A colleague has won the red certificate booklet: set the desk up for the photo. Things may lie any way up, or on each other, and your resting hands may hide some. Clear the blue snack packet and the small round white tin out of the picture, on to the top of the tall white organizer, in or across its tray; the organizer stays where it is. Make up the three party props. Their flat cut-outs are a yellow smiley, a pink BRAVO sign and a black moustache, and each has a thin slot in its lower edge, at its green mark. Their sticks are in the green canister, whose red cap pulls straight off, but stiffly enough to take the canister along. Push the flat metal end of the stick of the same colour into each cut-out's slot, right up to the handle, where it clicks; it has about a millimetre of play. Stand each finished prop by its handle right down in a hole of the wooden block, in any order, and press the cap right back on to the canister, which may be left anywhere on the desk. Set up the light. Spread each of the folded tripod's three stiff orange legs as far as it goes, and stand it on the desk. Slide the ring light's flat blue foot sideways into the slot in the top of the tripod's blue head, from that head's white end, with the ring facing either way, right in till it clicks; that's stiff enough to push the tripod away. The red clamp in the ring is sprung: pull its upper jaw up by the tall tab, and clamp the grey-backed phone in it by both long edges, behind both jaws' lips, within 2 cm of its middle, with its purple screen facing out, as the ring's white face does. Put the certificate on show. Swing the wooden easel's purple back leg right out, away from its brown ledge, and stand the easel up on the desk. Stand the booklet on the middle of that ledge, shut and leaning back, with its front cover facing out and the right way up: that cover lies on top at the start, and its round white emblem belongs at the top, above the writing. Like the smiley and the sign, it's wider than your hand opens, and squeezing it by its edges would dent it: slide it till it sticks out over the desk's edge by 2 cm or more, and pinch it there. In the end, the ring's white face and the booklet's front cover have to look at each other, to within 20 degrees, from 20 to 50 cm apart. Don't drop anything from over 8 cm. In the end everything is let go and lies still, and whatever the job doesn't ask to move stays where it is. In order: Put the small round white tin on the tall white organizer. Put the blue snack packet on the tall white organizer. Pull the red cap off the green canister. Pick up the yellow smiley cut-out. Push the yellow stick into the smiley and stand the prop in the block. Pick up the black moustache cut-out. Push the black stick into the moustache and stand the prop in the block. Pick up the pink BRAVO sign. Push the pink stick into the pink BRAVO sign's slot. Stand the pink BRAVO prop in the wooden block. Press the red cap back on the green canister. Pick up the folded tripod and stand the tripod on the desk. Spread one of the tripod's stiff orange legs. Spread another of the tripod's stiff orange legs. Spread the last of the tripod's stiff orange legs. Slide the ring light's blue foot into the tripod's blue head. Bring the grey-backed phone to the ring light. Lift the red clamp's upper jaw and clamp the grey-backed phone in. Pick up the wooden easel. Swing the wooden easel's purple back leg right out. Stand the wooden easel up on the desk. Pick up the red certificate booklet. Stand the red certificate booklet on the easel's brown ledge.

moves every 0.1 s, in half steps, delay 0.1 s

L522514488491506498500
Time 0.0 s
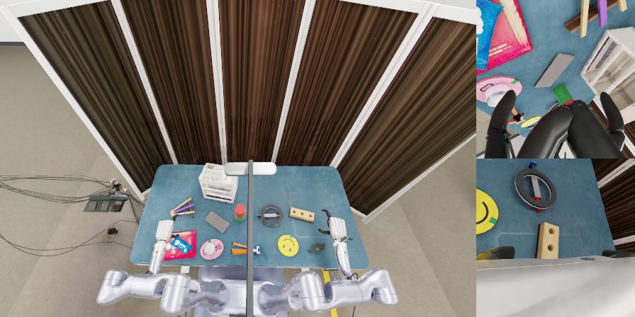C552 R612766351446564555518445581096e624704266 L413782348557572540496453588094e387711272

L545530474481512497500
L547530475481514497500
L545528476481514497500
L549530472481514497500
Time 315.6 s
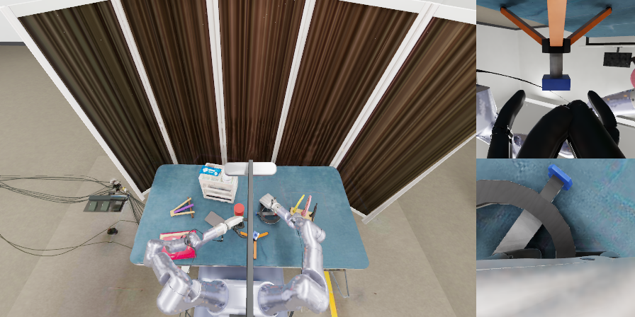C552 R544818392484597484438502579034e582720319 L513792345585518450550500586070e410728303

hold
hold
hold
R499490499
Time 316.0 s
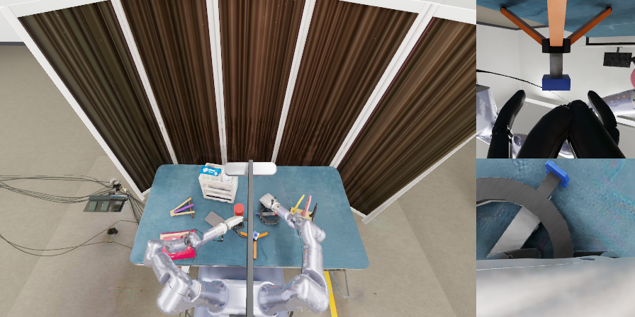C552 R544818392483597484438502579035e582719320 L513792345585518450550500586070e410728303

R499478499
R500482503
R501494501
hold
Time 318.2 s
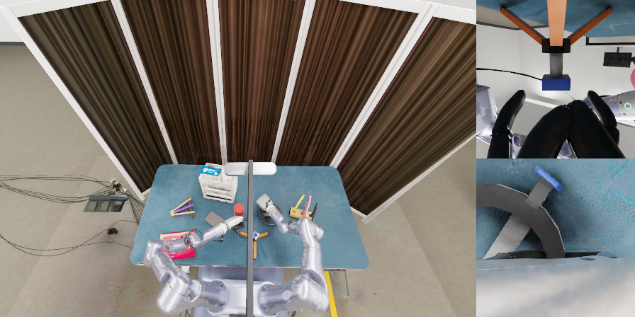C552 R543815392505600500437503578017e579717321 L513792345585518450550500586070e410728303

R509484508501520501490
R513492509501532501490
R514500505499536501490
R513500506499536501490
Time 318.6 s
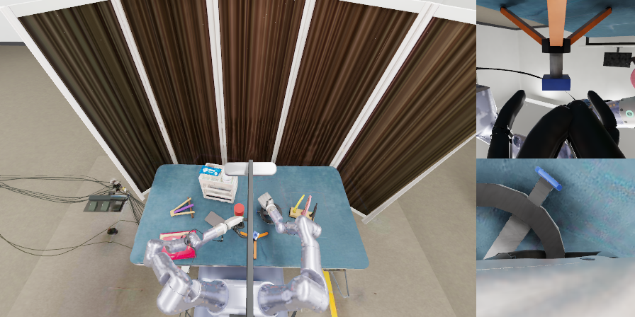C552 R545813394505600500450503587017e576715323 L513792345585518450550500586070e410728303

R516500506500538500490
R517500505500538500490e521556476
R516500503500538503490e542588457
R521504500499542510490
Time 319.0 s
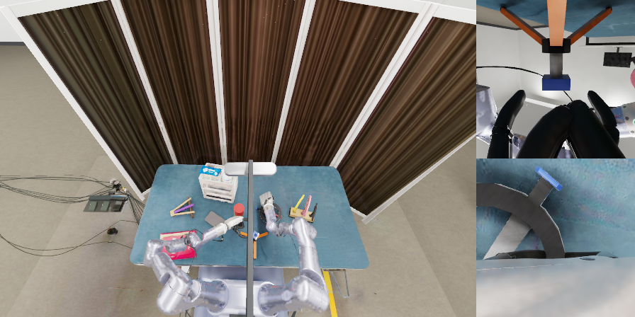C552 R548812395507600499473503596017e573721321 L513792345585518450550500586070e410728303

R521504500500540506490
R517504499500536503490
R510504495499522501490
R507504498500518500490
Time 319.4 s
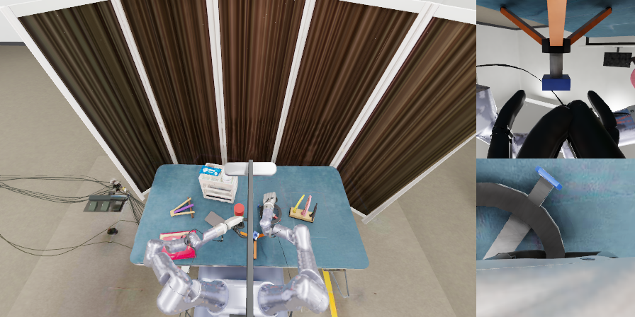C552 R552813396504600497498503600018e571733316 L513792345585518450550500586070e410728303

R511504499500524500490e461528486
R504502498500516500490e475526486
R499508499
R501512501
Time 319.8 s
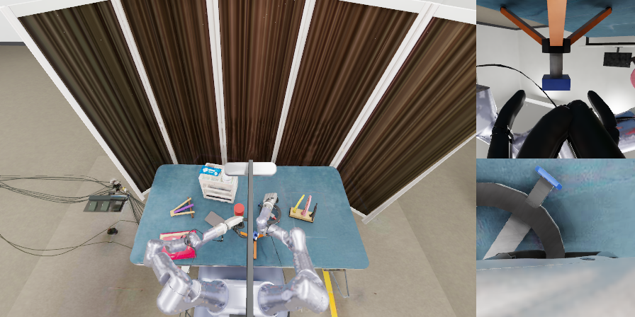C552 R553814396503600497510503599018e566737314 L513792345585518450550500586070e410728303

R500510500
R497504500e497516489
Re499514489
hold
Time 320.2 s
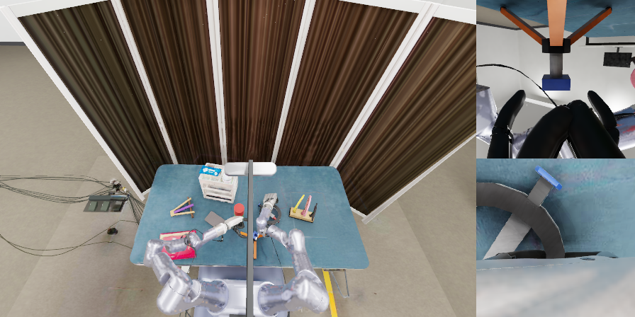C552 R553815396503600497510503599018e565739313 L513792345585518450550500586070e410728303

hold
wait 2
R500500500500500500528 L475486504501500501500
R500500500500500500528 L448472507503498503500
R500500500500500500518 L444476511506496505500
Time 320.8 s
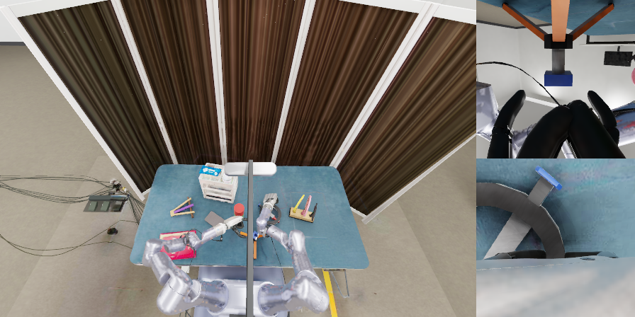C552 R553815396503600497510503599026e565740312 L510789345585517450550500586070e408726303

R500474500500500500506 L442476510504496504500
R500448500e525504493 L438468512
R501450501e521508492 L444474514
R507460501501494501500 L472488507503500505500
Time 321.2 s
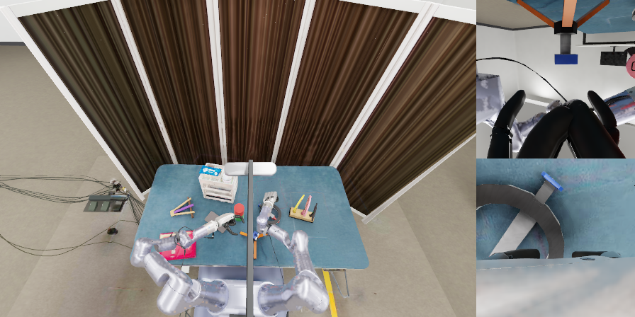C552 R553809396504600497509503600036e569739312 L499784347586519453548499588070e402718302

R511458502499482499500 L494496500
R513464504500474494500
R504474501503466494500e558504474 L496500502
R490484496504462493500e552510469 L497500503
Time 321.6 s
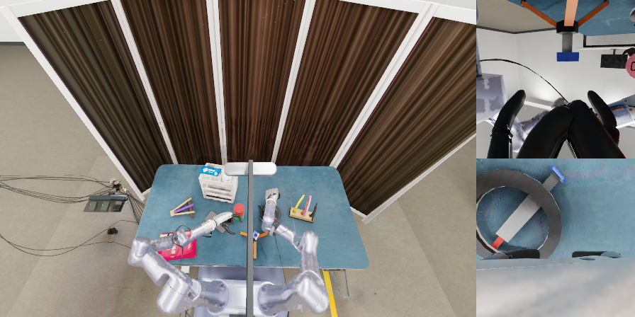C552 R554801396508600498494503600036e578738310 L497783347586521453549499587070e401715302

R487484496504464493500
R480488493505464491500
R477492490505464491500
R475496489507462490496
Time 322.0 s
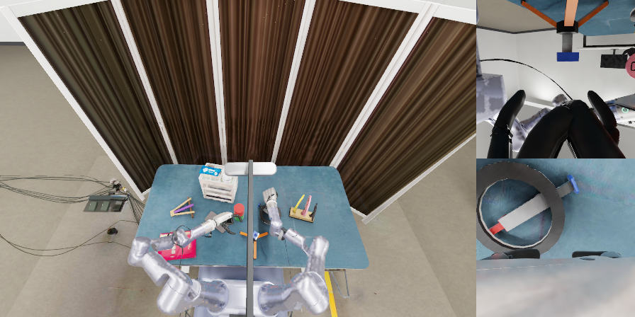C552 R551798395514599504468501595036e588738305 L497783347586521453548499587070e401715302

R475496489507462490500
R475500483507464490500
R474502482507464493500e530496479
R475504480507462493500
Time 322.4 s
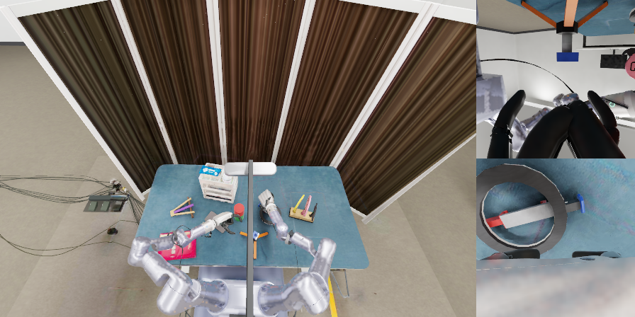C552 R546798393518597513444499583036e595736302 L497783347586521453548499588070e401715302

R476506481508462491500
R476508479508462491500
R480510477508462491500
R485512478508462491500
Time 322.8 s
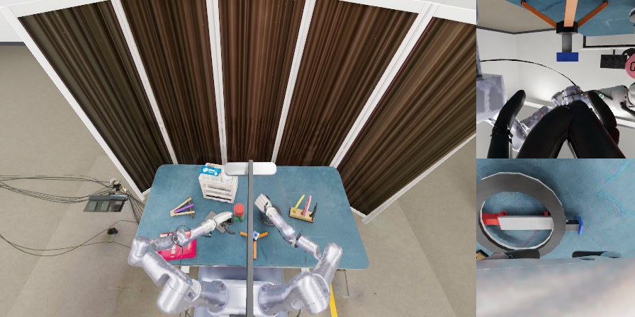C552 R541799388519595524423499564036e599737296 L497783347586521453548499588070e401715302

R483514477507464493500
R485514475508464494500
R486514474508462494500
R490514475507466495500
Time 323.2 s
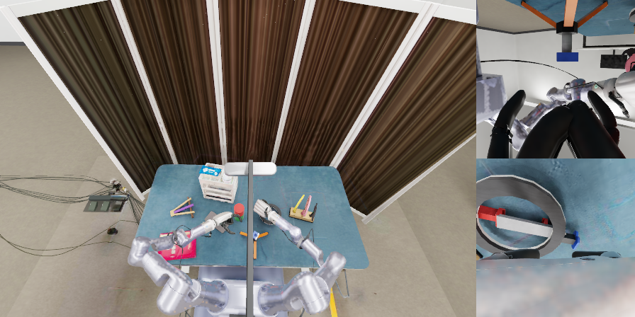C552 R538801384517592536409501540036e600741289 L497783347586521453548499588070e401715302

R490510478505472497500
R493510481503478500500
R495506490501488501500
R497504492501490501500
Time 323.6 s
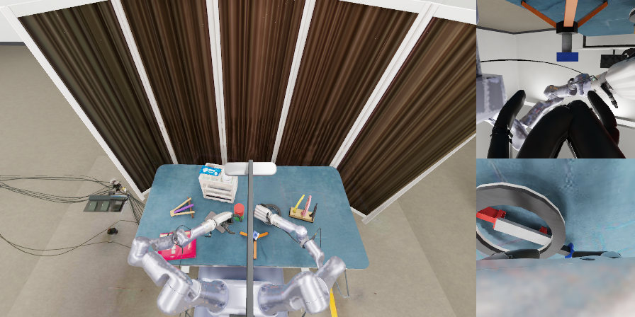C552 R537804380512590542403503523036e599744287 L497783347586521453548499588070e401715302

R495504490503486500500
R495506488501484499500
R492504488504482498500
R495504490504486498500
